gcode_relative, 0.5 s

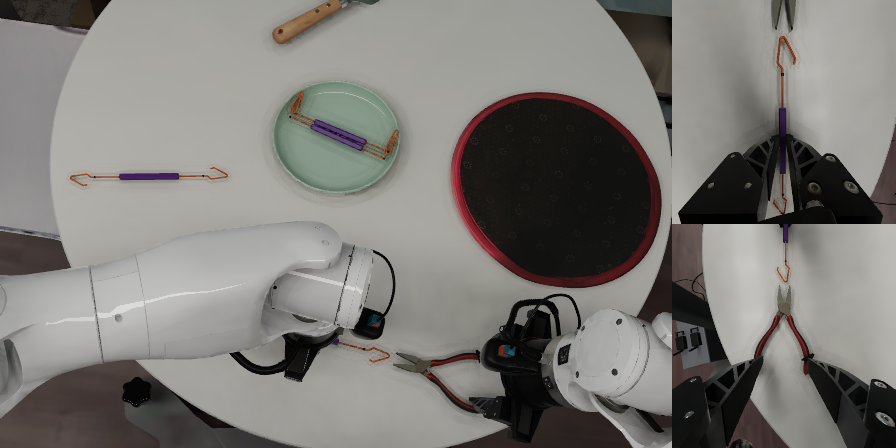R 268 -222 31, 9 32 -94, 96 -28 0, 58. L 331 -7 15, 0 0 -100, -96 27 0, 7. Camera 148 0 865, 36 -5 -93, -2 -100 5

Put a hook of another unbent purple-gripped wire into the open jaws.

T1 G91 G1 X0.4 Y-0.6 Z-4.6 A-0.1 B-0.1 C-0.9 S87.9
T2 G91 G1 X-2.8 Y-13.1 Z-0.5 A0.1 B-0.1 C0.1 S0.0
